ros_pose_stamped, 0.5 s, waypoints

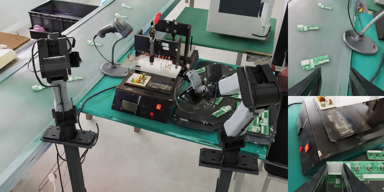R 244 -112 100, 43 73 -53, 86 -51 0, 24. L 343 405 150, 85 -3 -53, 6 -99 15, 43. Camera -876 -176 883, 80 17 -58, 21 -98 0
right_pose: {position: {x: 0.2437, y: -0.1117, z: 0.1002}, orientation: {x: -0.759, y: -0.436, z: -0.419, w: 0.239}}
right_gripper: {position: 0.0236}
left_pose: {position: {x: 0.3428, y: 0.4047, z: 0.1498}, orientation: {x: 0.872, y: 0.064, z: 0.482, w: 0.053}}
left_gripper: {position: 0.0432}

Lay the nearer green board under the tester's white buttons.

right_pose: {position: {x: 0.2375, y: -0.0585, z: 0.1505}, orientation: {x: -0.840, y: -0.179, z: -0.493, w: 0.137}}
right_gripper: {position: 0.0124}
left_pose: {position: {x: 0.3059, y: 0.2926, z: 0.2648}, orientation: {x: 0.842, y: -0.077, z: 0.484, w: 0.226}}
left_gripper: {position: 0.0438}
